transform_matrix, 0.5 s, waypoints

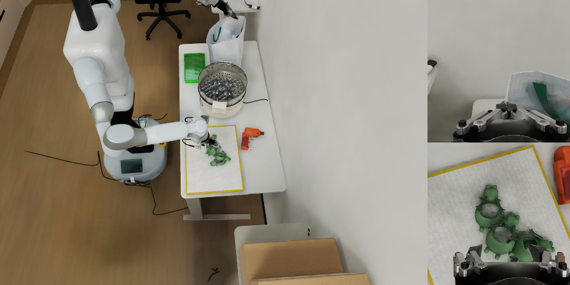R 500 -379 115, 21 14 -97, 91 -38 15, 75. L 730 433 301, 73 1 -68, -1 -100 -4, 3. Camera 469 -1011 1415, 4 45 -89, 100 -8 0
right matrix: 0.352 0.911 0.213 0.500 0.913 -0.385 0.137 -0.379 0.206 0.147 -0.967 0.115; gripper: 0.075
left matrix: 0.685 -0.014 0.729 0.730 -0.036 -0.999 0.014 0.433 0.728 -0.035 -0.685 0.301; gripper: 0.003

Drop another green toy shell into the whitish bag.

right matrix: 0.302 0.898 0.319 0.494 0.934 -0.345 0.087 -0.376 0.188 0.272 -0.944 0.085; gripper: 0.067
left matrix: 0.685 -0.015 0.728 0.730 -0.036 -0.999 0.013 0.433 0.728 -0.035 -0.685 0.301; gripper: 0.000
